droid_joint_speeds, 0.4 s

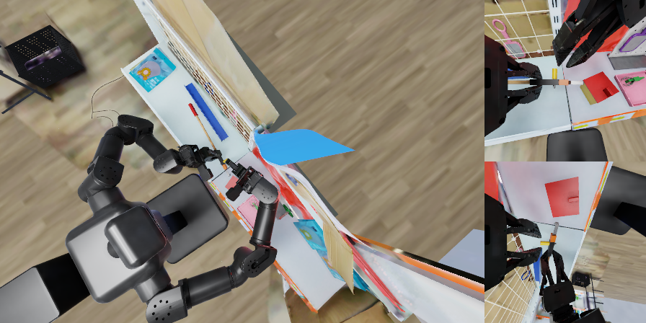R joints -75 -20 79 -64 34 -63 35, 428 80 122, -15 59 -79, -25 75 61, 27. L joints -32 51 -65 -139 -51 70 -74, 398 154 82, 42 -13 -90, -90 5 -43, 16. Camera 418 -52 1194, 6 10 -99, 84 -55 0

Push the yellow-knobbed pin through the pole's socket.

[-0.02, -0.09, -0.01, -0.02, -0.02, -0.07, 0.00, 0.70, -0.03, -0.12, 0.03, 0.12, -0.10, 0.07, -0.24, 1.00]
